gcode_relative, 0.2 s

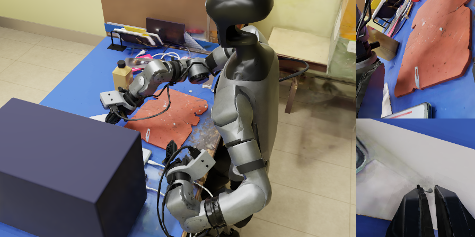R 375 78 25, 57 41 -71, 73 -64 22, 6. L 112 159 85, 36 -92 -14, -58 -11 -81, 56. Camera -111 747 783, 26 -68 -68, -93 -36 0

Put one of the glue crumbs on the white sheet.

T1 G91 G1 X-0.1 Y0.7 Z-0.7 A0.0 B0.0 C0.0 S1.3
T2 G91 G1 X0.0 Y0.0 Z0.0 A0.0 B0.0 C0.0 S55.1
